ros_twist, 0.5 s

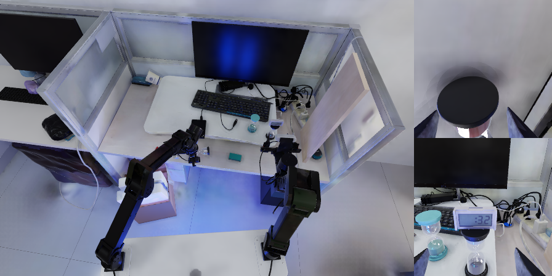R 448 -408 174, 99 -12 0, -12 -99 1, 81. L 476 -20 24, 32 -15 -94, 95 4 32, 65. Camera -103 -49 989, 57 -3 -82, -6 -100 0

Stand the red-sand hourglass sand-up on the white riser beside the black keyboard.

right_twist: {linear: {x: -0.010, y: 0.003, z: 0.001}, angular: {x: 0.00, y: 0.00, z: 0.00}}
right_gripper: {position: 0.081}
left_twist: {linear: {x: 0.001, y: 0.000, z: -0.001}, angular: {x: -0.01, y: 0.01, z: 0.01}}
left_gripper: {position: 0.025}
